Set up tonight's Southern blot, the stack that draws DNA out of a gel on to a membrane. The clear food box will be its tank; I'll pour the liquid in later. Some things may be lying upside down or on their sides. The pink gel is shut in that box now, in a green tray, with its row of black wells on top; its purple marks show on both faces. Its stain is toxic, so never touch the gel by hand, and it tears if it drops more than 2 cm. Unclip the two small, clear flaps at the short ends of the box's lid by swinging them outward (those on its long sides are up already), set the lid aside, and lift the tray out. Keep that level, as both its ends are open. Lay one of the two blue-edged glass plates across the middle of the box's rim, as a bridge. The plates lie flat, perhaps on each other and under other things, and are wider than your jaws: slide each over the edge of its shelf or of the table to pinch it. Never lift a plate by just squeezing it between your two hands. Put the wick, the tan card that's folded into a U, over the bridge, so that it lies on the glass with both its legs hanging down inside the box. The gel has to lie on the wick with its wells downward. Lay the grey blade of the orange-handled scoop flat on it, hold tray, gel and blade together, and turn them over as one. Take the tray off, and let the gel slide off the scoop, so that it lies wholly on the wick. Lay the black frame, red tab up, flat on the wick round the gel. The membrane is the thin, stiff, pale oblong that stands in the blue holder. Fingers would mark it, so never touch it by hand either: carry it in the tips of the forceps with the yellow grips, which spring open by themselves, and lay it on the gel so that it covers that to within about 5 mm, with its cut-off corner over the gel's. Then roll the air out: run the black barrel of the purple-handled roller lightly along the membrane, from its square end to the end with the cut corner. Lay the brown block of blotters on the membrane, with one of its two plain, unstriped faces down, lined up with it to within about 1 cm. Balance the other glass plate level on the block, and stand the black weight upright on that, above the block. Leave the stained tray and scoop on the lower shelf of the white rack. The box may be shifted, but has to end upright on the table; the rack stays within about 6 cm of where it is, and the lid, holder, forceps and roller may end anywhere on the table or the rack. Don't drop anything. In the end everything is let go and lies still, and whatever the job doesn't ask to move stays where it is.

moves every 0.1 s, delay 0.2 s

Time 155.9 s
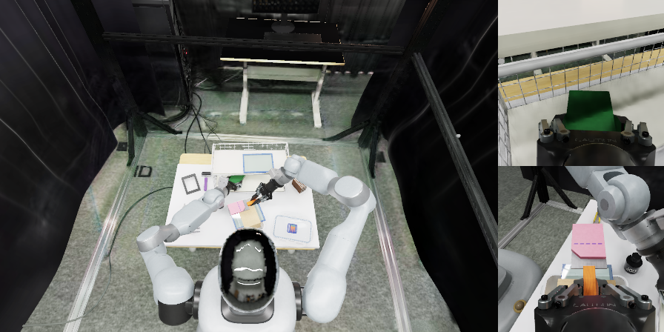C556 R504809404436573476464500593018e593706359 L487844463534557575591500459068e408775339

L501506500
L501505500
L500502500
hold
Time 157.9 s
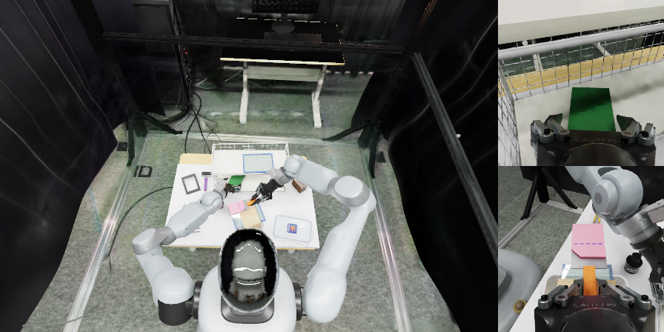C556 R504809404436573476464500593018e593706359 L485844459533558574591499459083e404775336

L497490473502506498500
R501501498500505499490 L502489471503508498500e481497477
R502502496500510499490 L504488467504510497500e479496474
R503502493499509500490 L500491471503508497500
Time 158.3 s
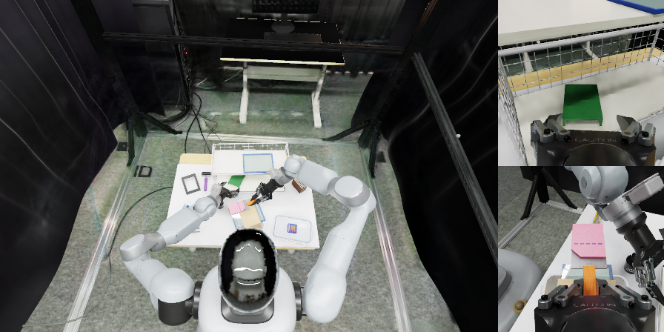C556 R504809404436573477465500594018e594705359 L484838448542554573588498452083e394772328

R502503492499508500490 L501487472504507497500
R502503493500510499490 L503487467504509497500
R502502493500509499490 L501491470503508498500
R502501492499508499490 L501490470503508498500
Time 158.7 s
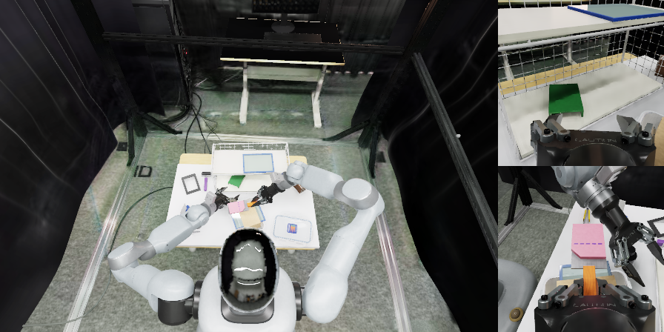C556 R505810403434574486479500598018e599704355 L484834435553548570581496442083e386769319

R502502493499510499490 L503490465504510497500
R503502493500509500490 L501492469503508498500e488492479
R502502491499508500490 L501493469502508498500e489493480
R502503493499510499490 L502487468504509497500
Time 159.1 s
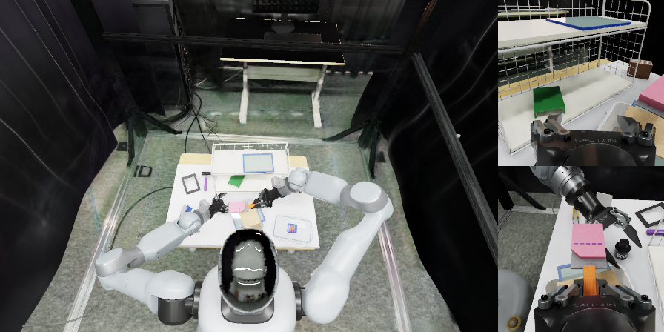C556 R506811401434575495493501600018e604702351 L484829423562542566574496432083e379764312

R502502494500509499490 L499489473504507498500
R502502492500509500490 L501490470503508498500
R503503492499511500490 L501489466503510498500
R502503492499508499490 L498494473502507499500
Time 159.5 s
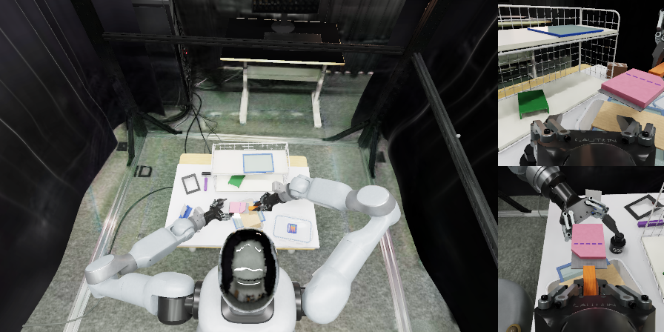C556 R507812399434575504506501600018e608701347 L484824411571537560565497424083e375760305

R502502492500509499490 L495493477500506500500
R502502493500512499490 L492490473499507501500
R503504489499513499490 L483489480498504504500
R502504489499513499490 L481490486496503506500e491478486
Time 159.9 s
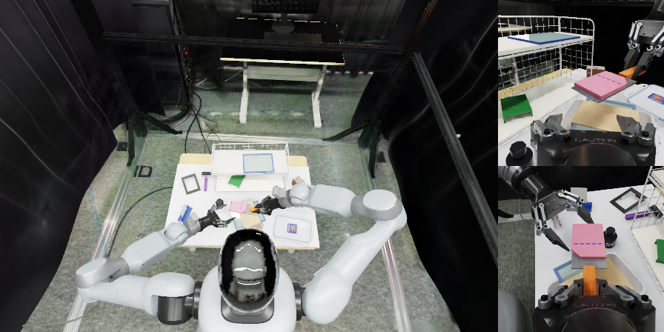C556 R508813397436576513522501598018e612701344 L483821400578535553557497418083e371753300

R503503489499513500490 L476489496494501509500e492479489
R502503488499513500490 L471490503493498511500
R502504488499513499490 L469489509492497512500
R501504488499512499490 L468490511491496513500
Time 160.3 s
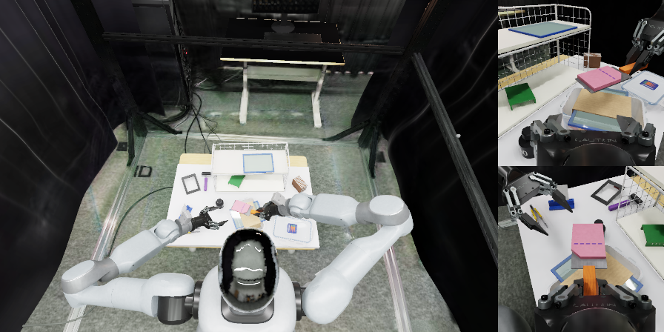C556 R510815395441577525541501591018e617703340 L473818396574547548556497417083e367744296

R500503491499508500490 L477492510495497509500
R500504491500508500490 L478493510494497509500
R502505493500511499490 L471496510491496512500
R500504491499508500490 L478491512495497508500
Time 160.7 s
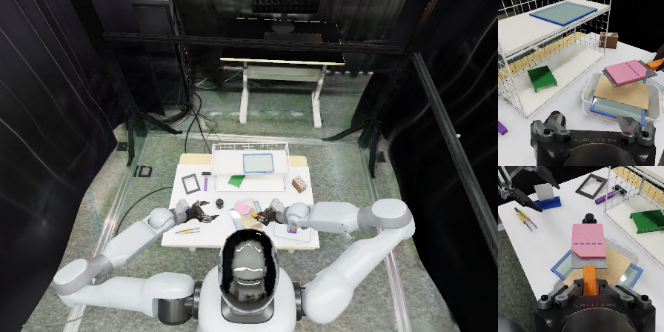C556 R511816392447578534555501583018e618705338 L462815400562564545560498420083e365739296

R500506492499508500490 L491496505498499503500
R503509493500512499490 L498500501
R502513488499513499490
R500515487499513500490
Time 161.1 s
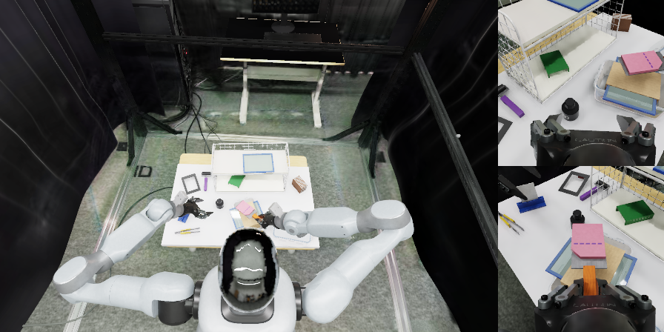C556 R512819390454578542568500574018e618708339 L455814403554572543563499422083e366738298

R500516489499512500490
R500514489499510499490
R500511492499508499490
R498506495499504500490e498511503
